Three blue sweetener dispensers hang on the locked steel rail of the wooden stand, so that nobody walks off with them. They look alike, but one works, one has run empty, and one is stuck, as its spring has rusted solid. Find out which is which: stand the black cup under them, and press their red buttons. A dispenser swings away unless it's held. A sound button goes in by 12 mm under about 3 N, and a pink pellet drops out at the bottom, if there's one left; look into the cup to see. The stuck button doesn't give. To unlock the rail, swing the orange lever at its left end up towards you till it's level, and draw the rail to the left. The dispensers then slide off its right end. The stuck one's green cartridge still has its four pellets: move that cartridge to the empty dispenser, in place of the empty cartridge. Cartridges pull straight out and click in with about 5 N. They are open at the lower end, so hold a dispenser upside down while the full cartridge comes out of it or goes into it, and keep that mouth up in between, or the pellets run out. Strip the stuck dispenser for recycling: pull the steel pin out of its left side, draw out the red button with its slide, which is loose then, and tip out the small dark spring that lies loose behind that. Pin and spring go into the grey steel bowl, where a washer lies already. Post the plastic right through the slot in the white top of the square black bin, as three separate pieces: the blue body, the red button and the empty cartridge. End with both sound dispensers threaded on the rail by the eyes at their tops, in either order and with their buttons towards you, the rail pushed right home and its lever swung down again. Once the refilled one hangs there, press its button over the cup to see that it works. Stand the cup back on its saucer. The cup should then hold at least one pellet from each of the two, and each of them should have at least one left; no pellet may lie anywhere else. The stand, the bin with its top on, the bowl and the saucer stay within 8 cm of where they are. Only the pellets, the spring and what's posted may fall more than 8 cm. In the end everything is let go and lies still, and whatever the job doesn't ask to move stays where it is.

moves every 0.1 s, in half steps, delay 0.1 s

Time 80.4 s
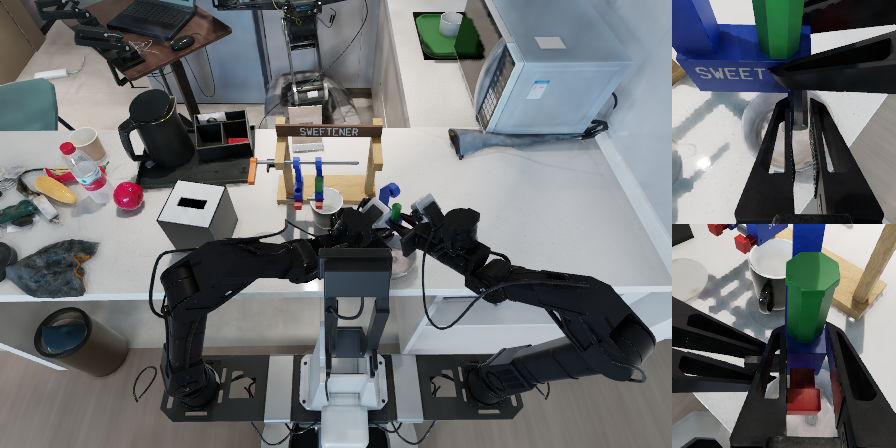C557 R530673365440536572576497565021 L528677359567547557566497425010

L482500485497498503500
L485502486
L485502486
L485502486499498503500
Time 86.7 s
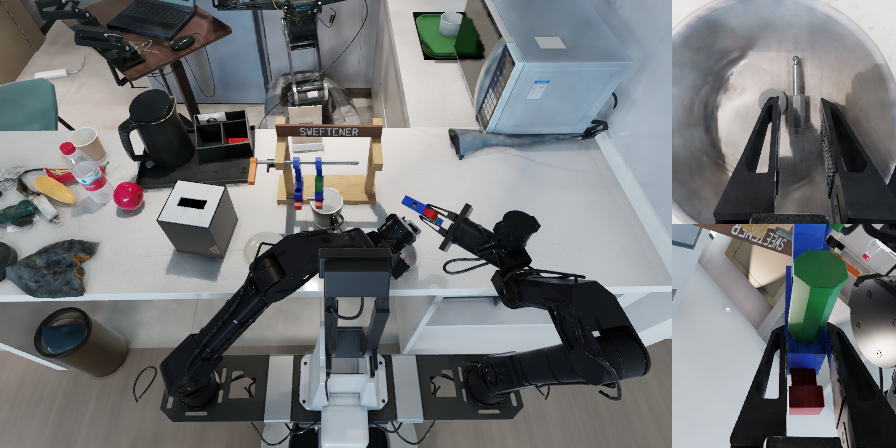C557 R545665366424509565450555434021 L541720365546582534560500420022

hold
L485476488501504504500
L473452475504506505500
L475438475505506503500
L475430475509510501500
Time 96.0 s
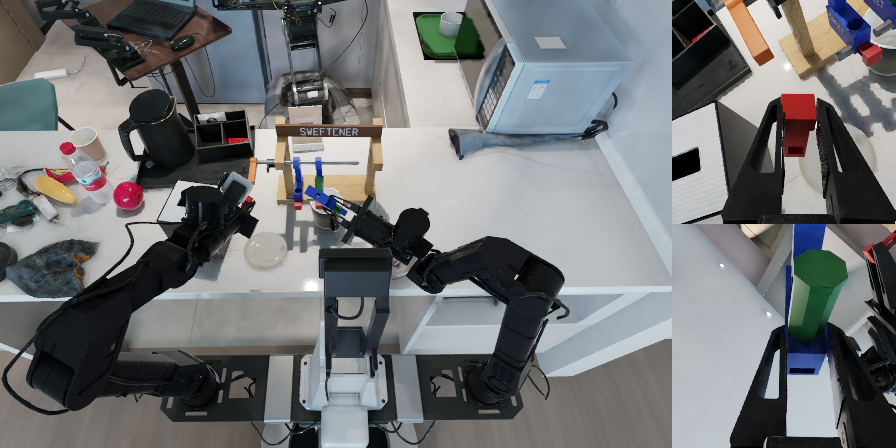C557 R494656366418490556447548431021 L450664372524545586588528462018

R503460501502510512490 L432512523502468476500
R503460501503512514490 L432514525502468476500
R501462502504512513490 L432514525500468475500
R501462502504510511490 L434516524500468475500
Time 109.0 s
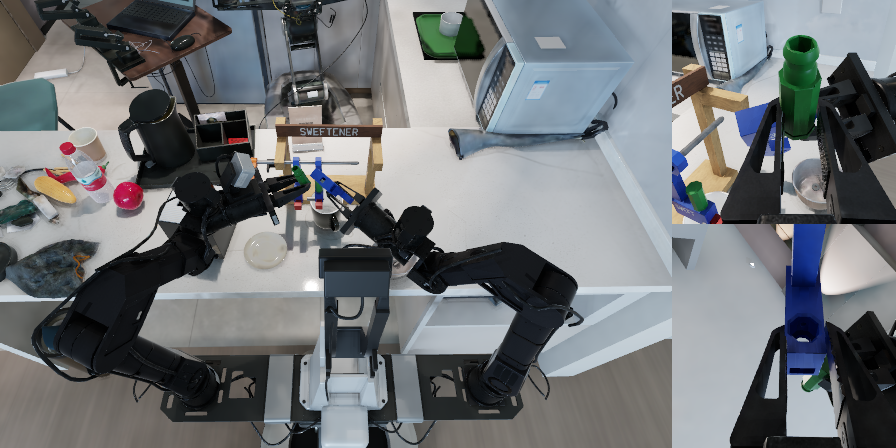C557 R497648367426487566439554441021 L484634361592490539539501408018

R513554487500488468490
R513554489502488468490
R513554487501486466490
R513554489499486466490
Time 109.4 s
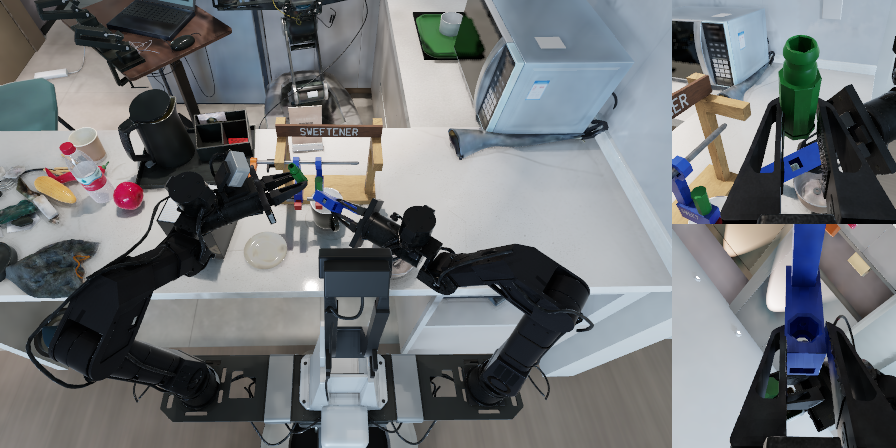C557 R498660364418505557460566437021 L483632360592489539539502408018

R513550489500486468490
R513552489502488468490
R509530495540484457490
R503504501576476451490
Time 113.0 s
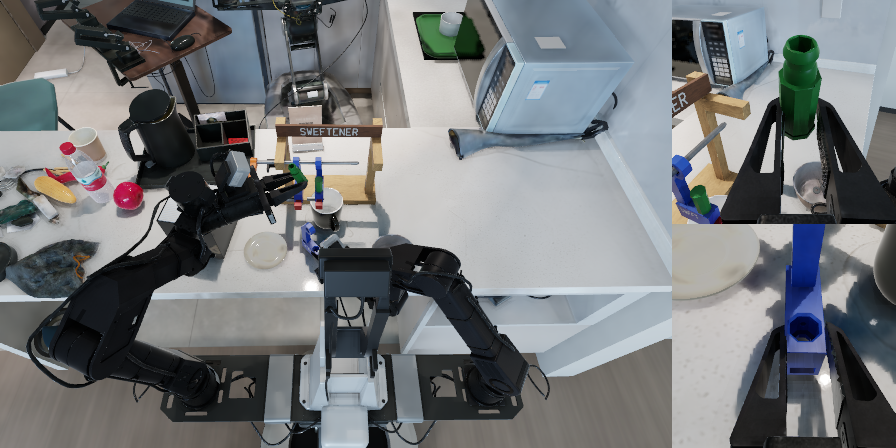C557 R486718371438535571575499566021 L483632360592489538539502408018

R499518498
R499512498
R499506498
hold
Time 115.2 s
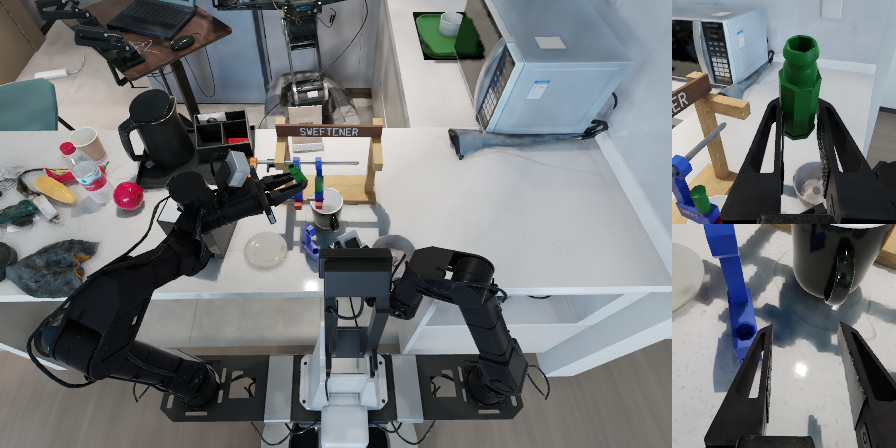C557 R499705370460535585590497543036 L483632360592489538539502408018

R467426541501536504500
R453430541501536504500
R447434543501538504500
R460462539501526502500
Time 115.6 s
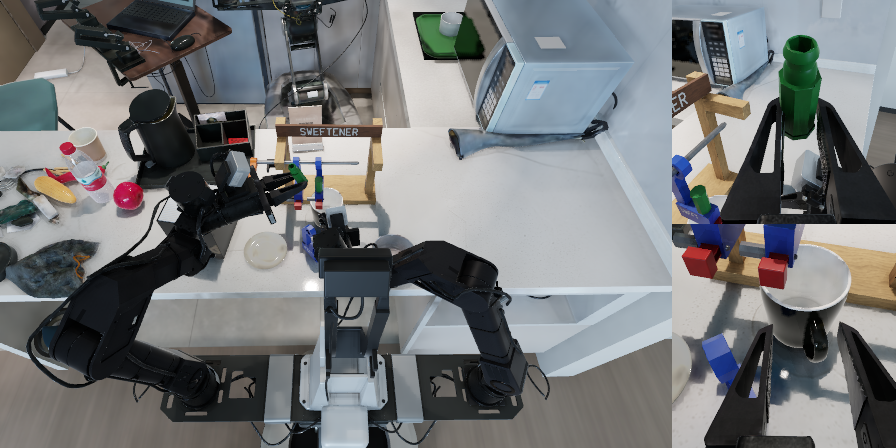C557 R495691379485535593599499516036 L483632360592489538539502408018

R475484534503512501500
R493500530500510500500
R498504526499508498500
R500500525500508500500
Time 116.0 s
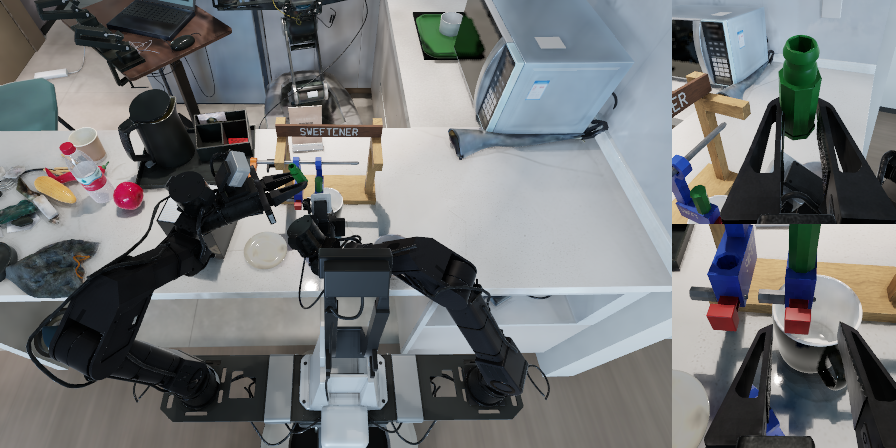C557 R489688384494534594600500507036 L483632360592489538539502408018

R501498523501506502500
R501500521500506500500
R501502521500506500500
R500502519500506500500
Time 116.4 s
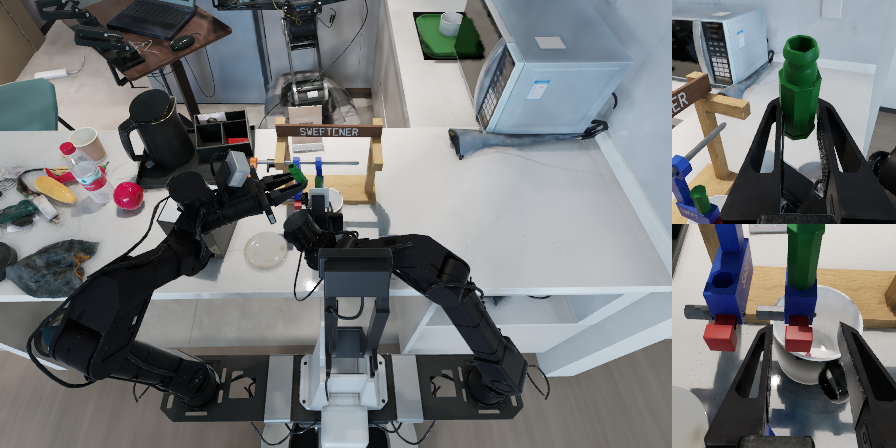C557 R489687387497534594600500503036 L483632360592489538539502408018

R503502514
R503502509
R504500507
R506502506
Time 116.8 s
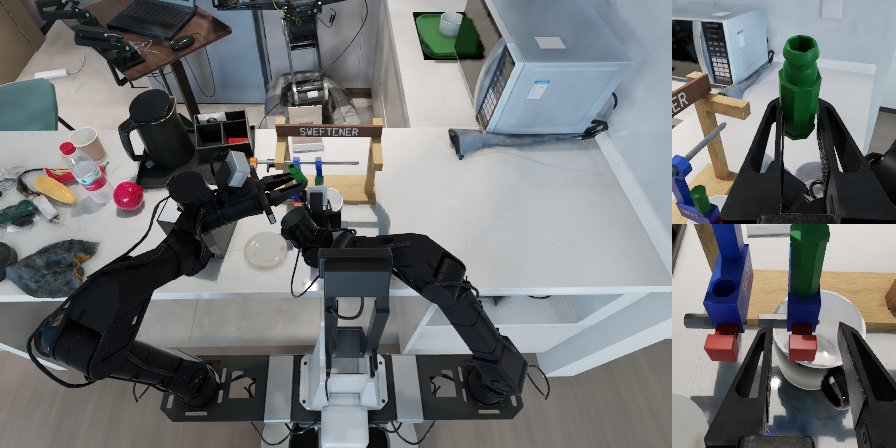C557 R488687388498534594600500502036 L483632360592489538539502408018

R506502506
R506502506
R503502503
hold
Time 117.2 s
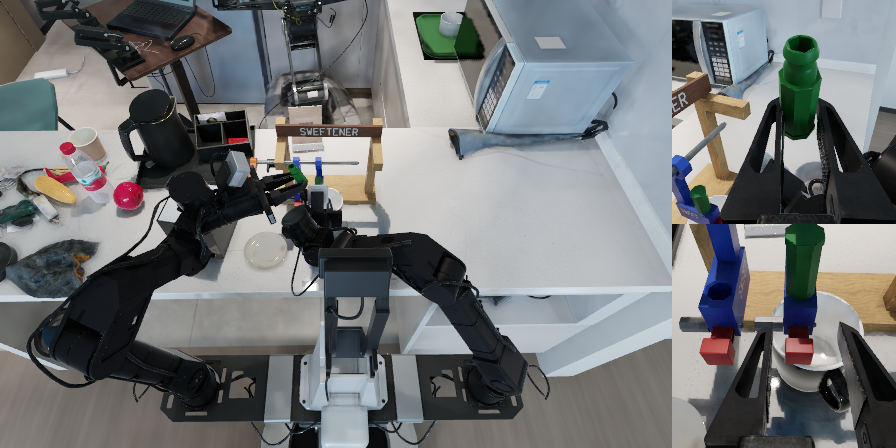C557 R489687389499534594600500501036 L483632360592489538539502408018

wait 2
R496504514
R494508525
R495510529
R498506518
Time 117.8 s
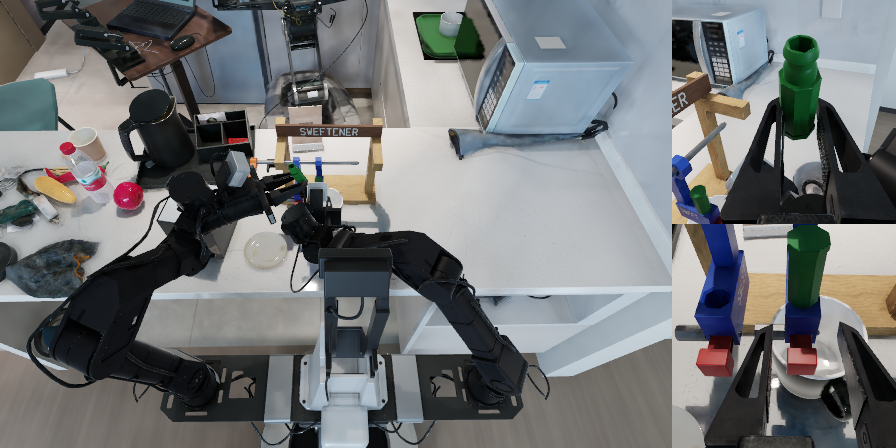C557 R489689392500534594600499501036 L483632360592489538539502408018

R496502514
R496498514
R497500516
R499502515
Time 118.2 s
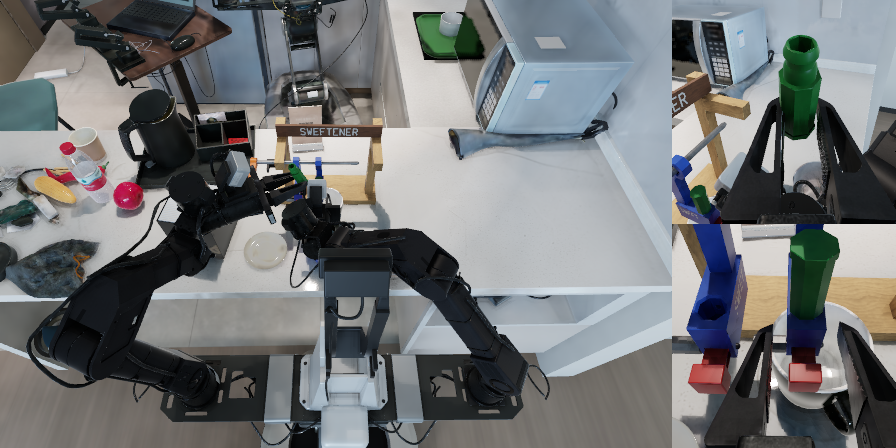C557 R488690395500534594600499501036 L483632360592489538539502408018

R499504515
R499502515
R497500509500500500464
R497498505501500502464
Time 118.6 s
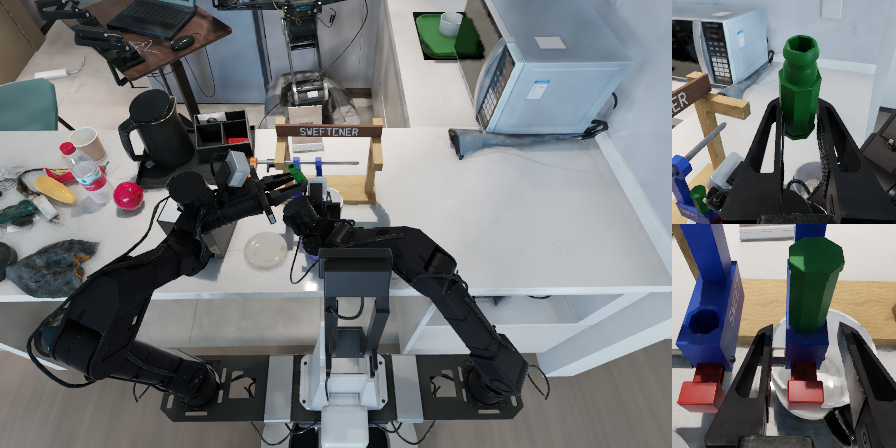C557 R488691397500534594600499500028 L483632360592489538539502408018

R498496501501500502480
R498498501500500500481
R498498501500500500480
R498496501500500500480
hold
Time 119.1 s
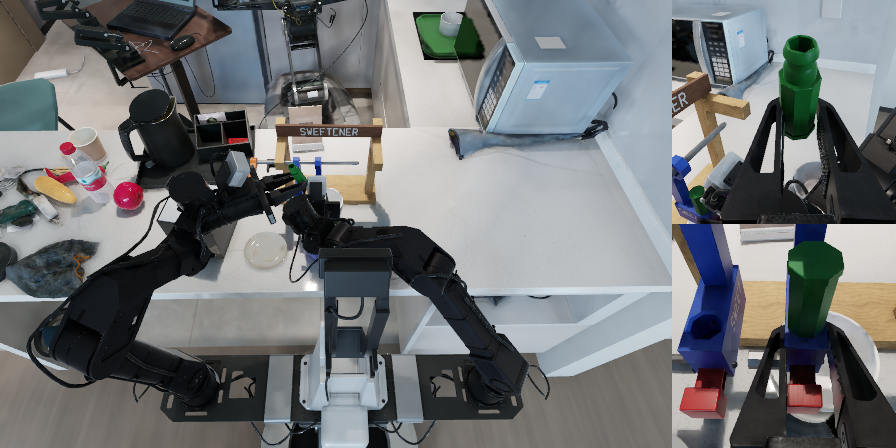C557 R488691398500534594600499500021 L483632360592489538539502408018

hold
hold
hold
R529496499501498502490
R558492497501496502490
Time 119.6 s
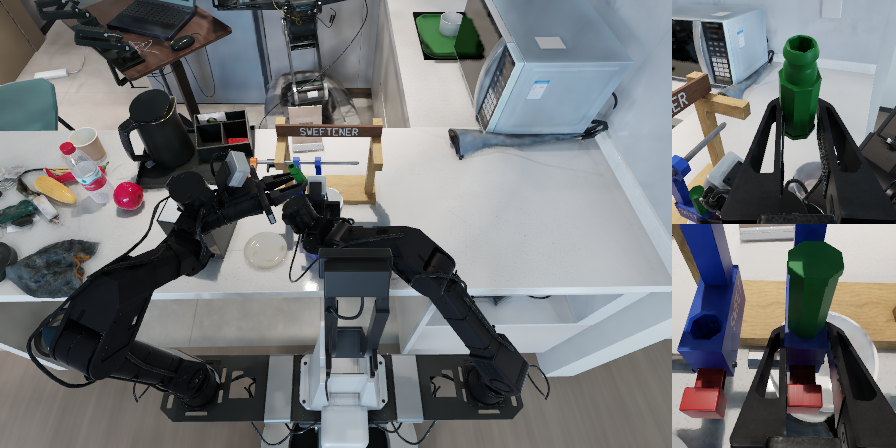C557 R488691398499534594600499501021 L483632360592489538539502408018

R584494499
R587494500
R557496500
R557494500
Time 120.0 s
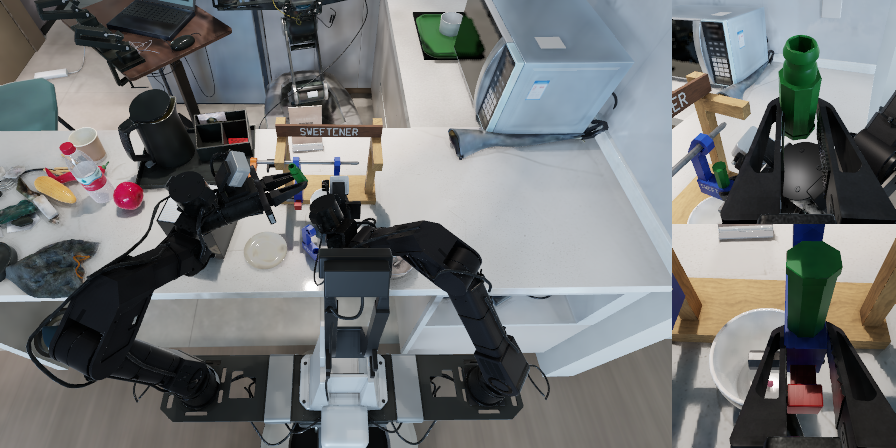C557 R501691398498534594600500502021 L483632360592489538539502408018

R565496499
R557494500
R544494500
R537496498
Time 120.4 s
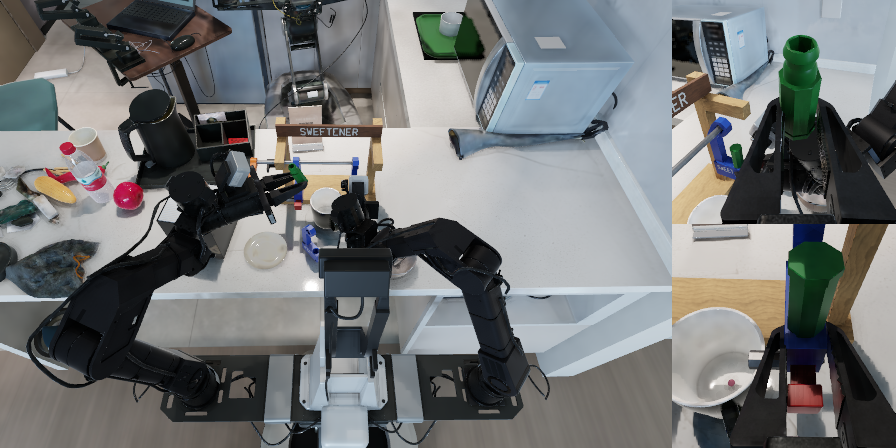C557 R511691398498535594600499502021 L483632360592489538539502408018

R533494491
R521494482
R504496456
R495498434
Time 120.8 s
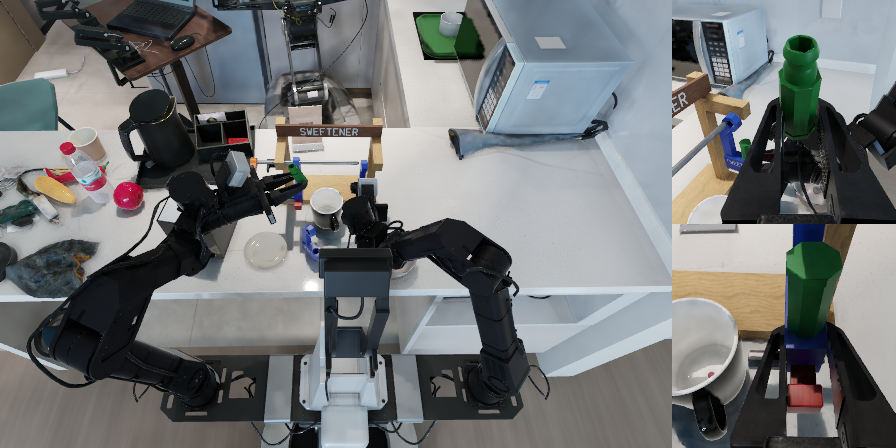C557 R516692396499535594600499501021 L483632360592489538539502408018

R485502425
R481524437501496502490
R477542451503496501490
R475552456
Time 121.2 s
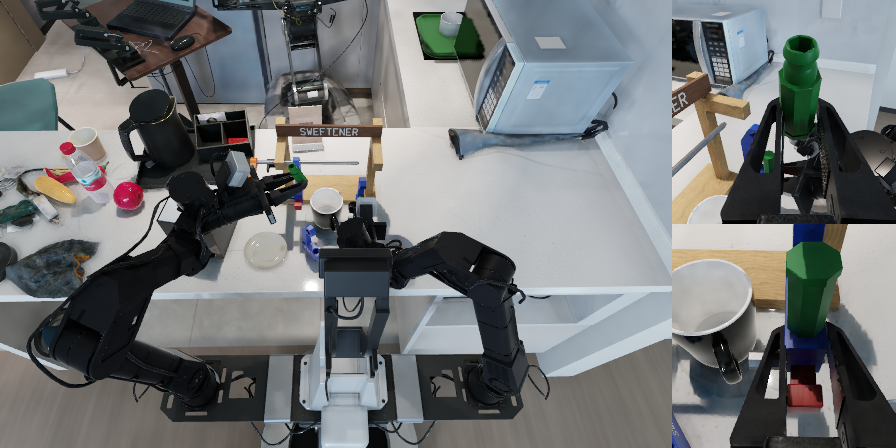C557 R514694384498534594600501502021 L483632360592489538539502408018

R503552491499492498490
R530538528499488498490
R555526551502494499490
R541516535
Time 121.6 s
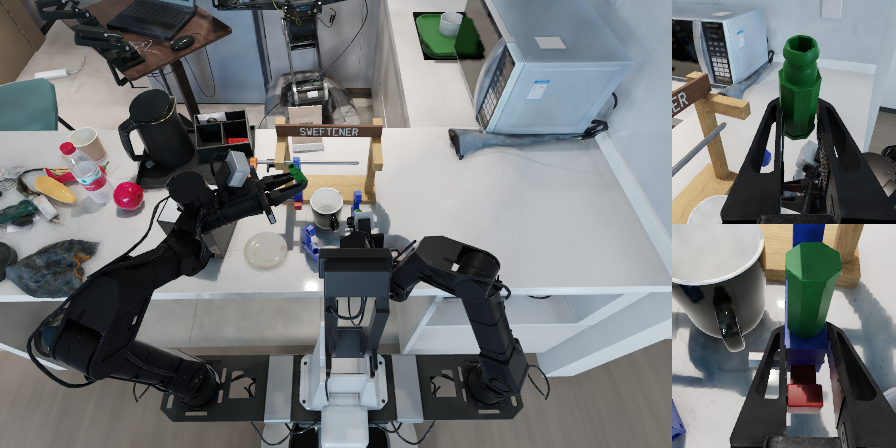C557 R514703384491534594600499509021 L483632360592489538539502408018

R538514532500498500490
R540510544500492500490
R558510559503496501490
R542506537
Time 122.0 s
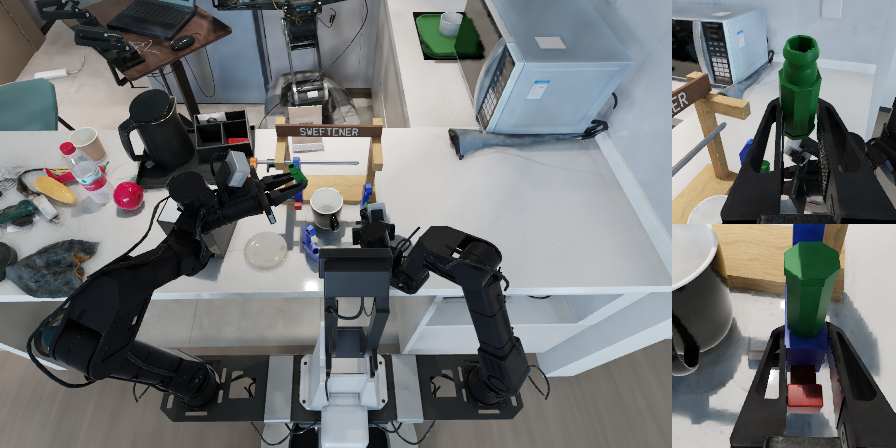C557 R521706392487534593599499514021 L483632360592489538539502408018

R537508534500498500490
R537508542502490499490
R558508559503494501490
R544506538
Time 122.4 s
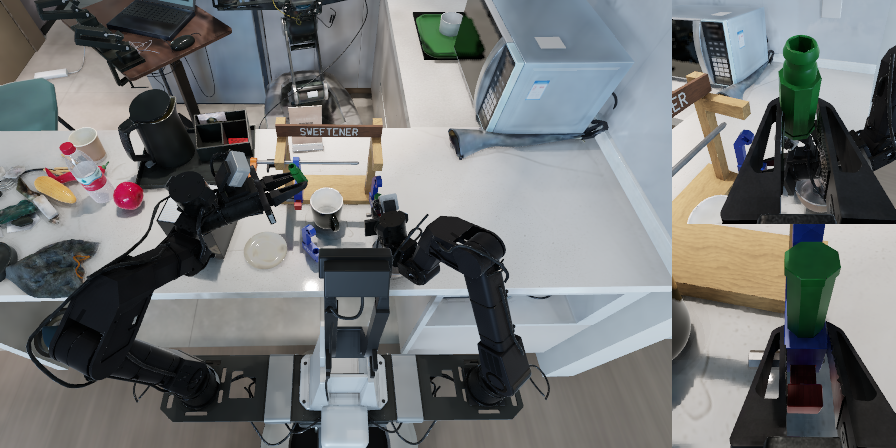C557 R528709400482534592598498520021 L483632360592489538539502408018

R539506535502498499490
R536504545504492499490
R553506558503496501490
R539500540
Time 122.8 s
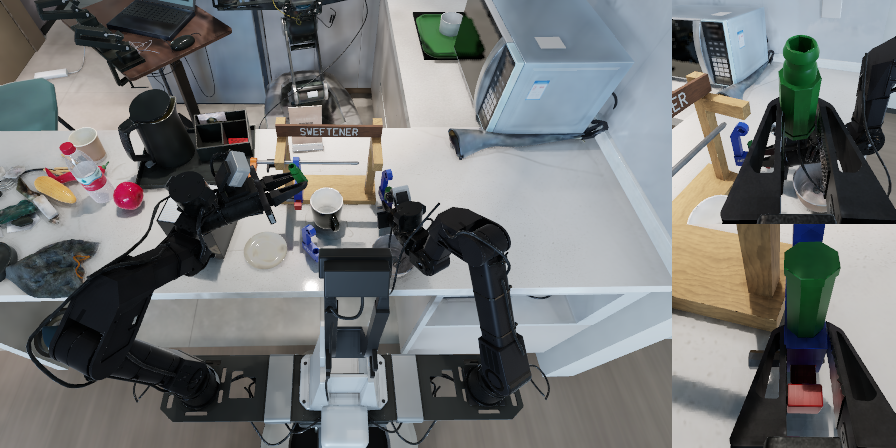C557 R536712408478535591597498524021 L483632360592489538539502408018

R530502532503498501490
R523506532504494501490
R531508536
R526506527502500499490
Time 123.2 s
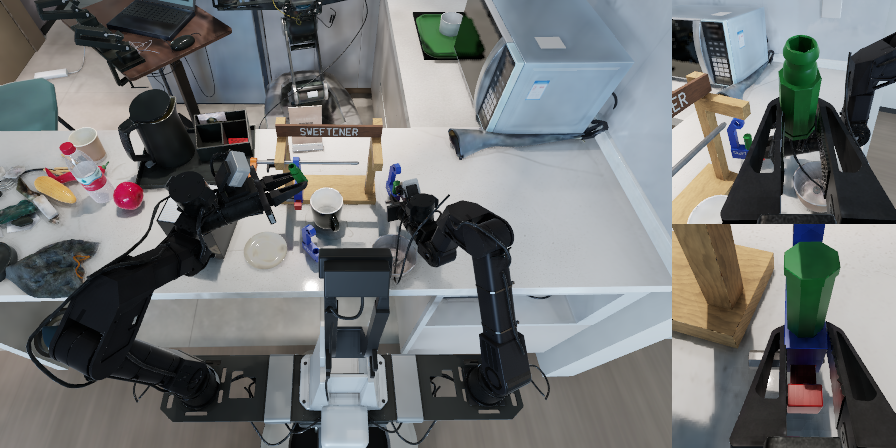C557 R542714414476535591596498526021 L483632360592489538539502408018

R510506516
R505508509
R504512505
R504512505
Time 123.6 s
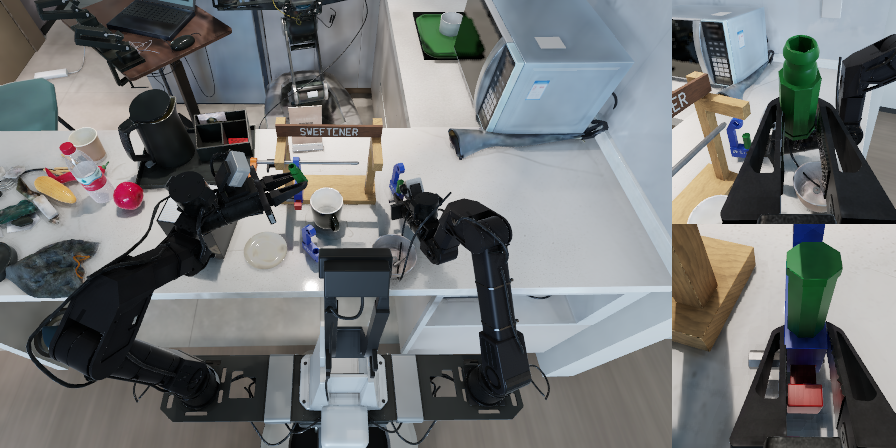C557 R544717417476535590596498527021 L483632360592489538539502408018

R504510505
R504506505
R502506506
R502504506
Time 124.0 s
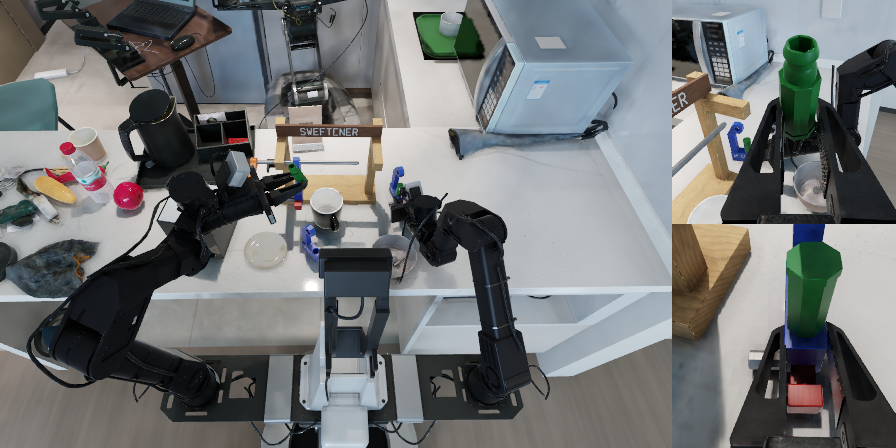C557 R545721417476535590596498527021 L483632360592489538539502408018

R501498504
R503496501
R503496501
R503496501
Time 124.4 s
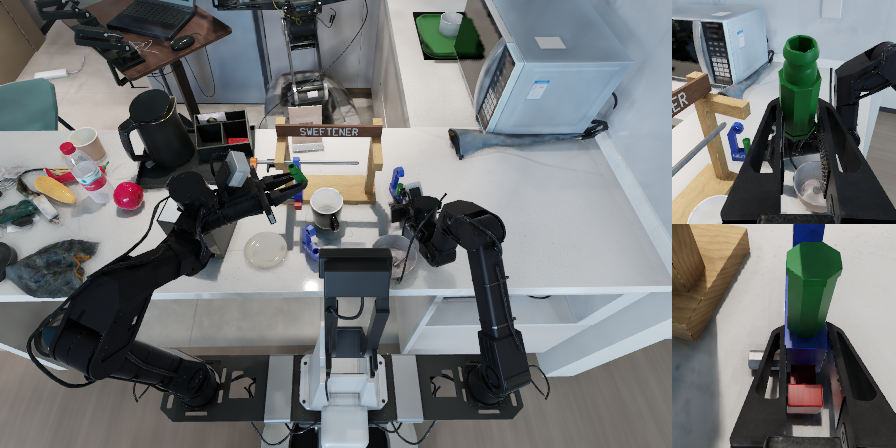C557 R545721418475534591596498527021 L483632360592489538539502408018

R503496501
R503496501
hold
hold
hold
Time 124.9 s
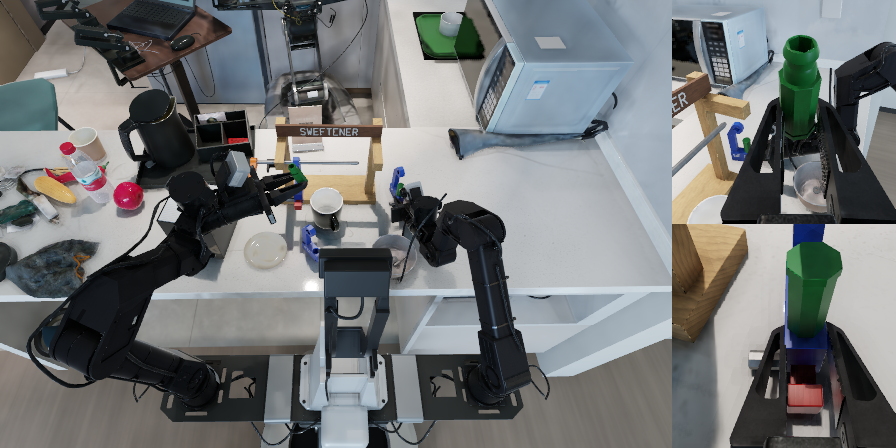C557 R545721418476534591596498527021 L483632360592489538539502408018

R500498500500498500516
R500498500500498500516
R500498500500500500513
hold
hold
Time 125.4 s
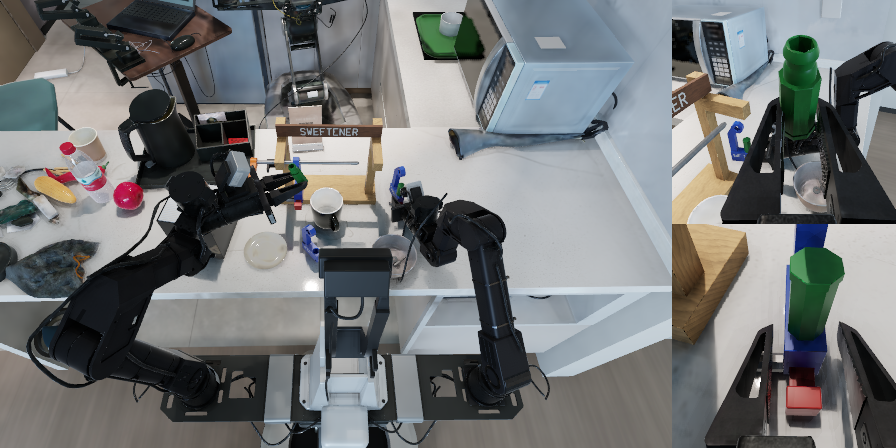C557 R545721418475534591596498527036 L483632360592489538539502408018

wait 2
R503492472
R511484444
R504478442
R489478455498502501500
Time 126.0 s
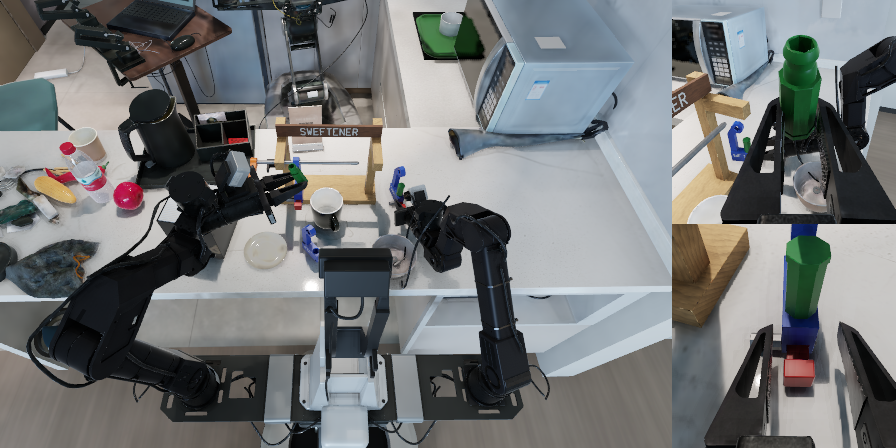C557 R547718413475533591596497527036 L483632360592489538539502408018

R454464469
R424450475500502500500
R397434477
R389426478503500501500
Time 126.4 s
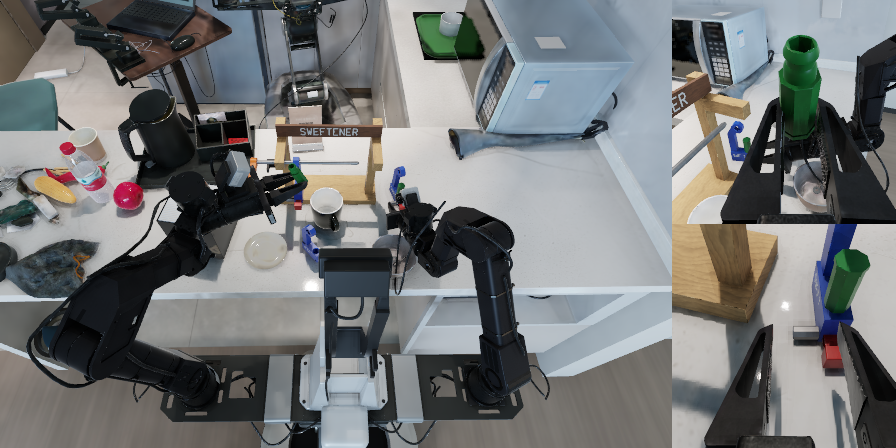C557 R538712406479535591597497524036 L483632360592489538539502408018

R405436481
R418448481503500503500
R431458483
R449472487
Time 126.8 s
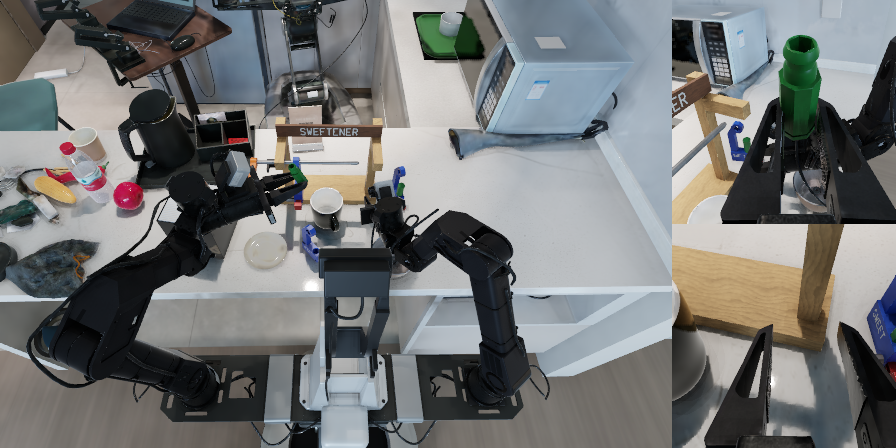C557 R522701403481534592598498521036 L483632360592489538539502408018

R446474484501502502500
R440478478498506501500
R423474471500504500500
R445480480
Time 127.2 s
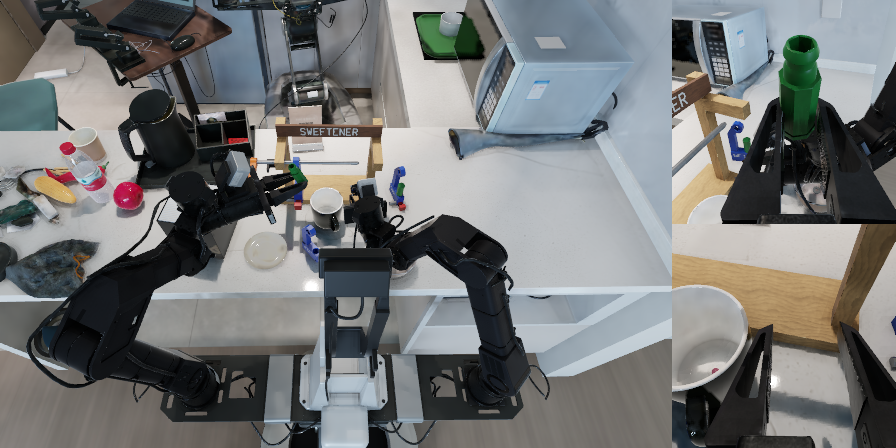C557 R512695399484534593598498518036 L483632360592489538539502408018

R446488478500502500500
R442490473498508501500
R425486466498506501500
R442488473
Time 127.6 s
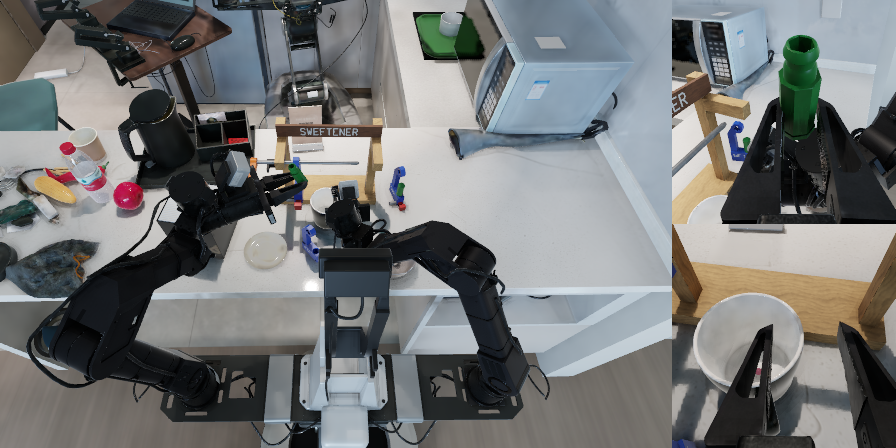C557 R502692395488534593599499513036 L483632360592489538539502408018

R446488476500502500500
R442488473500508500500
R427486465500506500500
R442492473
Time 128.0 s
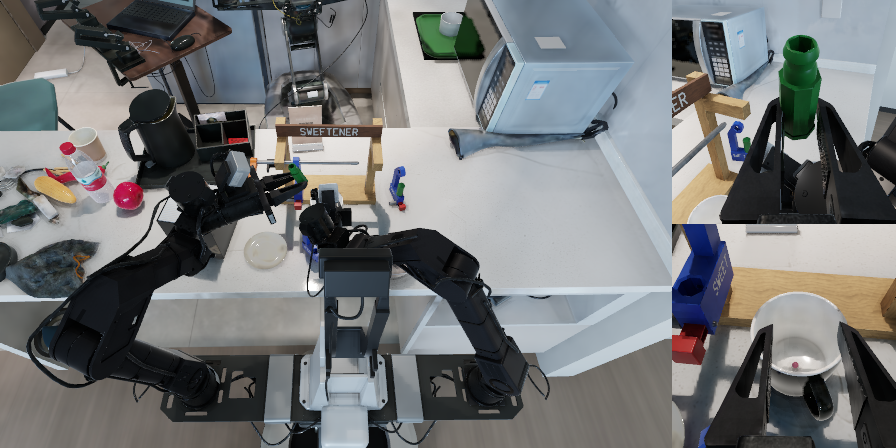C557 R491688390493534594600499508036 L483632360592489538539502408018

R451492479500502500500
R458492482500506500500
R456494483500504500500
R463496483
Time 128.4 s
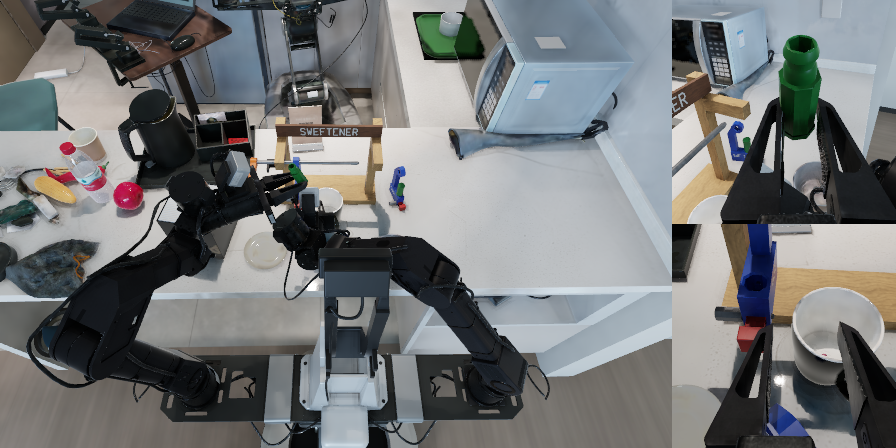C557 R483686386496534594600499505036 L483632360592489538539502408018

R477502499500502500500
R485506511
R489510516500504500500
R491510516
